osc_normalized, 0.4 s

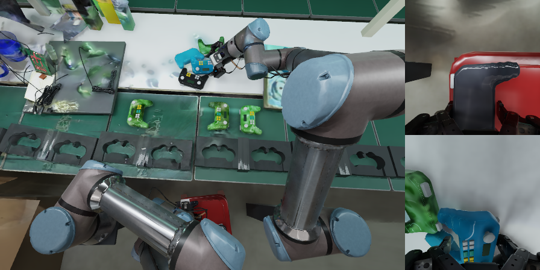R 691 -28 52, 17 58 -80, -96 -10 -27, 88. L -13 69 -298, -2 -1 -100, 9 -100 0, 72. Camera 85 0 757, 33 0 -94, 0 -100 0

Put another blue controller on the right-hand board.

[0.000, -0.001, 0.003, 0.000, 0.000, 0.000, -0.08, 0.001, -0.002, -0.001, 0.000, 0.000, 0.000, -1.00]
